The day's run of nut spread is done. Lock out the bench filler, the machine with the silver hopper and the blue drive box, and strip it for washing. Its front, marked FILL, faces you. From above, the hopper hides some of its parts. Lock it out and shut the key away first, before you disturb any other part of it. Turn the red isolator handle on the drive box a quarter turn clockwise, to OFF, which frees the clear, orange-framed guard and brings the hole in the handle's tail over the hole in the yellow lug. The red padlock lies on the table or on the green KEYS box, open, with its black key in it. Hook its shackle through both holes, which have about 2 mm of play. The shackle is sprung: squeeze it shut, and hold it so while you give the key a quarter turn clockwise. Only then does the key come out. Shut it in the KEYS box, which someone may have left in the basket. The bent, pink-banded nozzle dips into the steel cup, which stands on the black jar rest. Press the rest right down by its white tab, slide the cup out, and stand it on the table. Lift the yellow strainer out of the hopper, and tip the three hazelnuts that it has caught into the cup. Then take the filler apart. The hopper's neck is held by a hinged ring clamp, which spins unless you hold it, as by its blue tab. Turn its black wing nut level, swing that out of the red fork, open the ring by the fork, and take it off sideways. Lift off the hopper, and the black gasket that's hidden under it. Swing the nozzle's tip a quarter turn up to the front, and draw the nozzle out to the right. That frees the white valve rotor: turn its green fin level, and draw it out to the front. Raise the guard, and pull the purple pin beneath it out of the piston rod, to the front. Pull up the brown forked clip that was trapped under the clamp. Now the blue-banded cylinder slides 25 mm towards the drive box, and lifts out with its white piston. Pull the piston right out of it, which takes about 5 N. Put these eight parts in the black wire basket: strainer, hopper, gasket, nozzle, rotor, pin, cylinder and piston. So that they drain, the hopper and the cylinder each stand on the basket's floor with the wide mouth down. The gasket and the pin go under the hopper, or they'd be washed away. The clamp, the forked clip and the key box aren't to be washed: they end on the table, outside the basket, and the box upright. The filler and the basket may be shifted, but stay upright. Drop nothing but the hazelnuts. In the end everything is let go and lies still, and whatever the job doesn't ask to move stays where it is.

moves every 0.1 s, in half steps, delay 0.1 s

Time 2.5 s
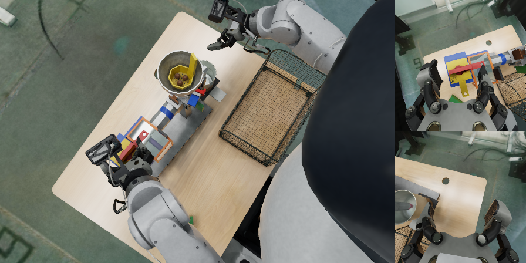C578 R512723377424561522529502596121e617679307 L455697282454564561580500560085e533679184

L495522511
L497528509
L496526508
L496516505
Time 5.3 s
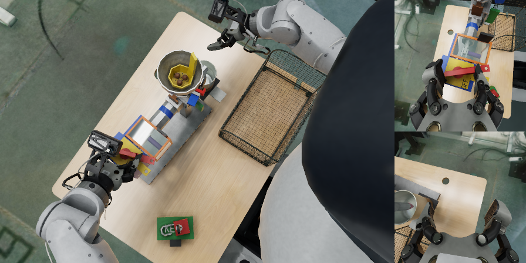C578 R512723377424561522529502596121e617679307 L459703283531563571591500459066e483657174

L513502498498540501490e394358537
L512504496498542501490e411358564
L513504494498546501490e428368589
L513504491497548502490e448386608
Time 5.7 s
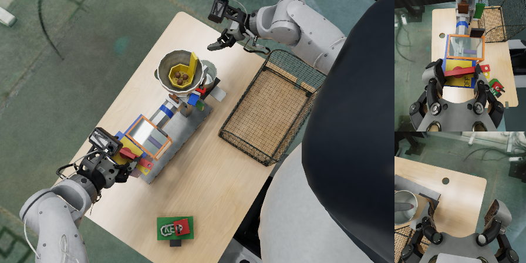C578 R512723377424561522529502596121e617679307 L459703283546562563580501440066e466635180

L512502489495550503490e469412616
L513502491494548502490e488448610
L511504495496528501514
L512502499497510499515
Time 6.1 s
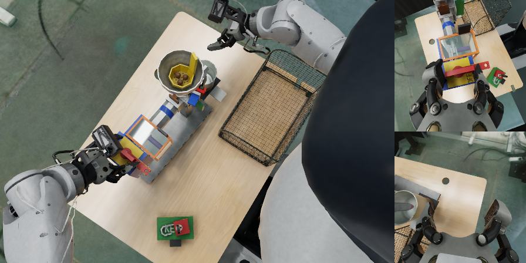C578 R512723377424561522529502596121e617679307 L460703282561564547560502420066e460621197

L510502500499502498513
hold
hold
hold
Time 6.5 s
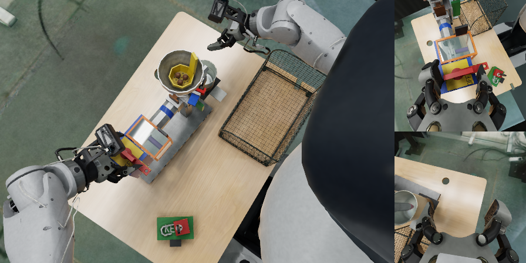C578 R512723377424561522529502596121e617679306 L462703282563564545558501418079e460620199

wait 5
R508490473491504504500 L502476499500502500500
R516480445481508508500 L503454498500504500500
R520480438480508509500 L499442498
R523484435477508509500 L502462492502512506496
R524484432475510510500 L507480485505522511500
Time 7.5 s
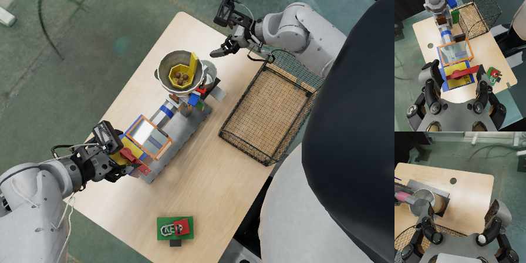C578 R515720367422559518533515593121e620679299 L462695281564564543555501417079e459614199

R520486438478510508500 L512488489506522508500e501464523
R522492436478508508500 L515488490506524508495e502460530
R523492431475510510500 L513494484504528512495
R523496438478510508500 L513494486504524509500
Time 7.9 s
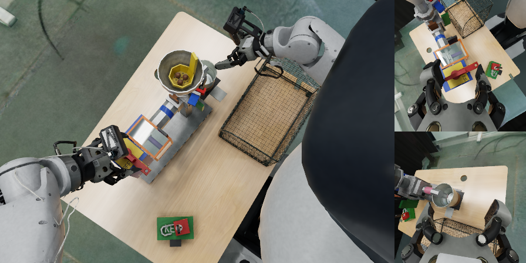C578 R519717354419557514537532587121e624677288 L465693278566567535541507409073e459608202

R522500436478508508500 L513494486504522509494
R523502431475510510500 L515496483505526511495e504468517
R523504438477510509500 L514496485506524508500e505468518
R523508438477510509500 L515498483504524509494
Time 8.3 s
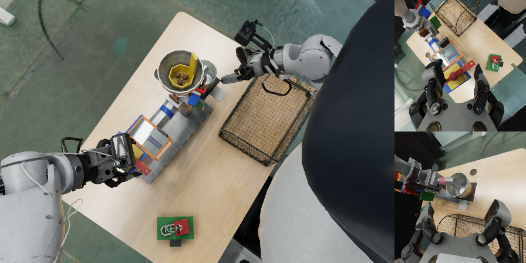C578 R523716342416553510539547579121e628673276 L467693275566571526524513404067e460604204

R521510432477510509500 L514502478505524511495
R521512435478508508500 L515500483504522509500
R521514435477508509500 L514502481506522508494
R522518434475510510500 L515504480507526510494
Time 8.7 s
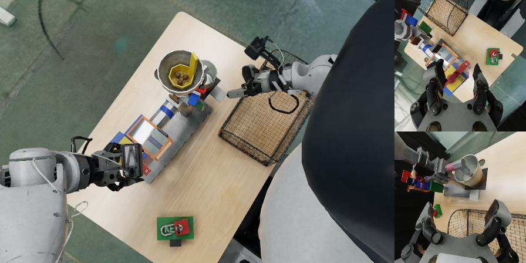C578 R526718329413549508541561568121e630667265 L469694271564575518507517402061e460600206

R522520436477508509500 L517504479506524508500
R523526435478508508500 L514506478505522511494
R522528434477510509500 L515510475506522513494
R522530434476510507500e526466485 L515510475507522510500
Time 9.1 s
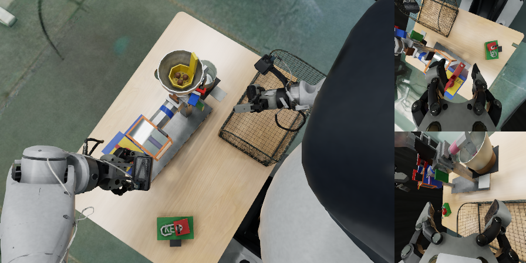C578 R530721317410544506539573556121e632661258 L472696267560579510489521403054e460597205

R514520461485506503500e529480504 L516516470508526512493
R508512480 L518524463507532514494
R501502497 L522528458509534516491
L522530458509532516494
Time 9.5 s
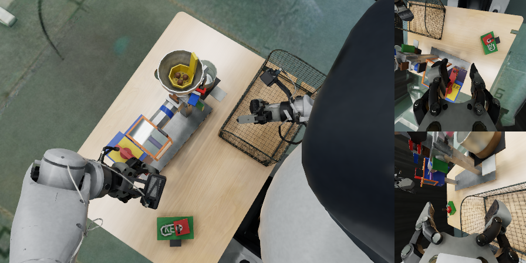C578 R532724311409542505539578548121e635658256 L475700260553584503468524408045e460594203

Re514500513 L523534455509532516491
Re515498514 L523538455509532516493
L524542454509532516492
L524546454509532516495
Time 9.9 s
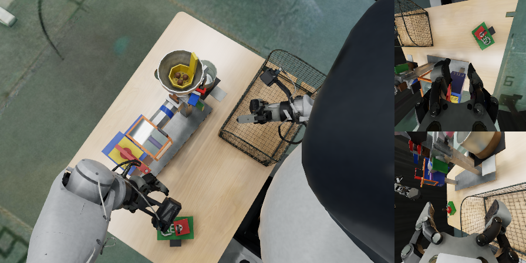C578 R532724311409542505539578548121e637658258 L479708252542591497445523420035e460593201

L524548454509534516500
L524550454509532516500
L526552453509532516500e495516493
L527554455509534516500
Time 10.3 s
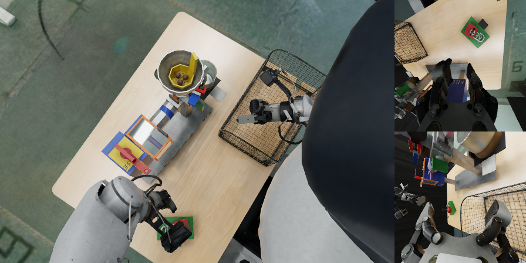C578 R532724311409542505539578548121e637658258 L482719243528596496425519437031e460594201

L527556455507532517500
L525558456507532517500
Re508500509 L521534471503520508500
Re508498509 L518530473502516506500
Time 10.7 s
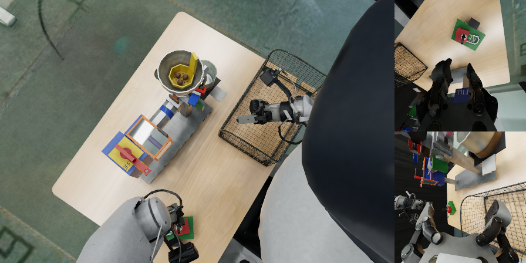C578 R532724311409542506539579548121e637658258 L485729236515599497411512456031e460598203

L511534478505518511500
L521536471502520511500
L515520483501512504500
L511516488501510502500
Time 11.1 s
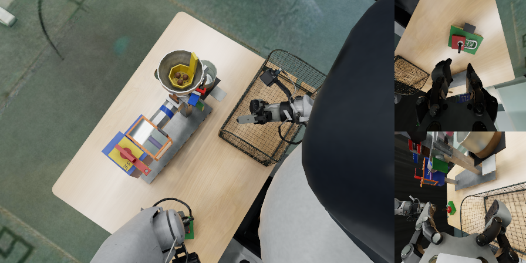C578 R532724311409542505539578548121e638657259 L487736231507600498406506467031e460602205

L506518488503510505500
L510520486502510506500
L511516488501508504500
L509512492501508502500
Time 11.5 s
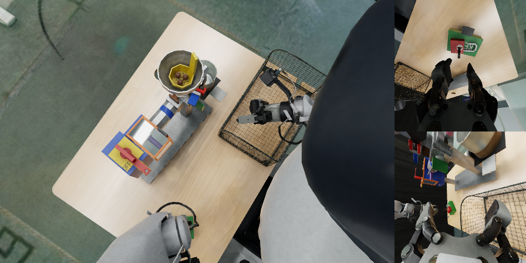C578 R532724311409542505539579548121e638657259 L488739229503600499404503473031e460605207

L509512492501508502500
L509512492501508504500
L508512490501506504500
L508506494
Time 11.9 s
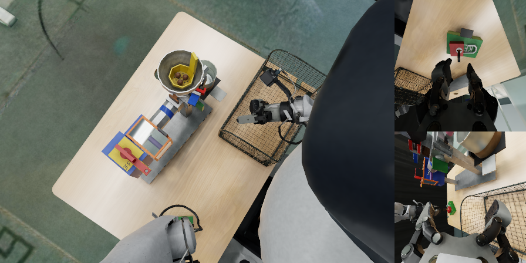C578 R532724311409542505539579548121e638657259 L488742228500600500403500478031e460607208

L505502497
hold
hold
L503526501502502499500
L501550502502504499500
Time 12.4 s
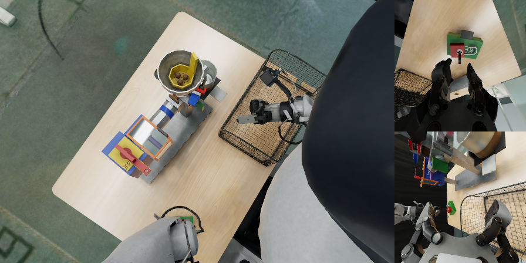C578 R532724311409542505539579548121e638657259 L489743228500600500402500479031e460608209

L500550500
L502536499
L503528501
L501526502e508520519
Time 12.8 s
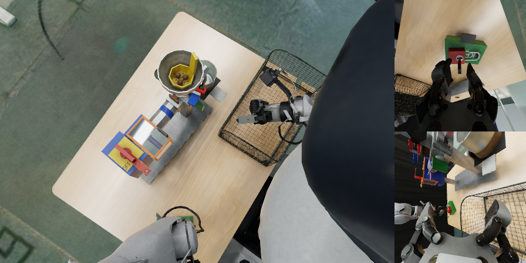C578 R532724311409542505539579548121e638657259 L489751227500600500402500480031e461615210

L501516504500500500468e507510517
L500506500498500501468
L499500498500500500480
L500500500499500498494
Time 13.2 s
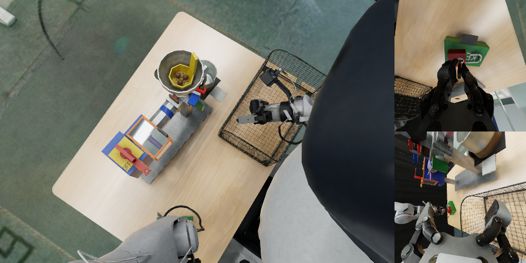C578 R532724311409542505539579548121e638657259 L489754228500600501402500480007e462618213

L500500500499500498494
L497500499500500500494
L498472501
L497444499
